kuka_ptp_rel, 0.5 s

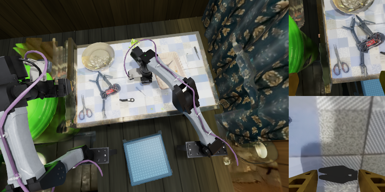R joints 35 150 136 -72 0 -60, 425 -15 20, 6 5 -100, 99 8 6, 44. L joints 12 78 99 -83 5 12, 282 351 315, 48 0 -88, -2 -100 -2, 93. Camera 32 5 876, 31 -1 -95, -6 -100 -1

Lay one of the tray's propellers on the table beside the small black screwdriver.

R: PTP_REL {A1 -0.09, A2 0.67, A3 1.21, A4 -0.83, A5 -0.23, A6 -0.08}
R: GRIP(62.1)
